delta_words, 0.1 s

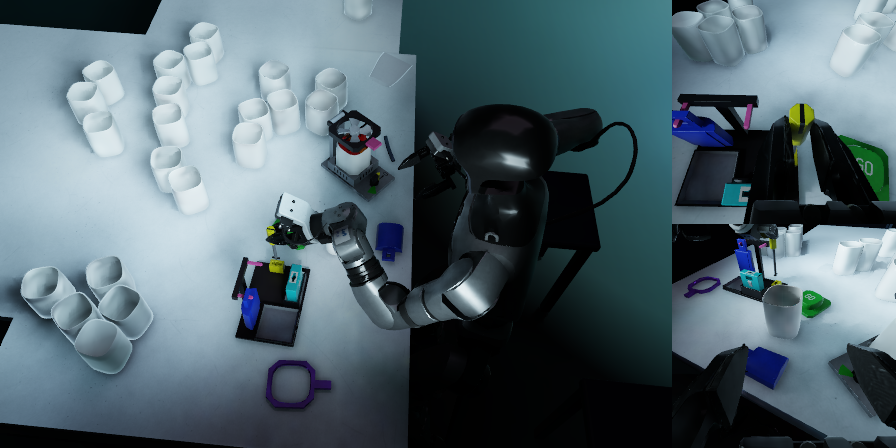R 164 953 761, -87 37 -33, -35 1 94, 79. L -122 944 617, -86 49 14, 16 -2 99, 16. Camera 1090, 0 83 56, 100 0 0

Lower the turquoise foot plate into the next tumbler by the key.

R right 1 away 6 tipaway 1 cw 1 open 1 L right 2 down 11 away 3 tipleft 1 close 15
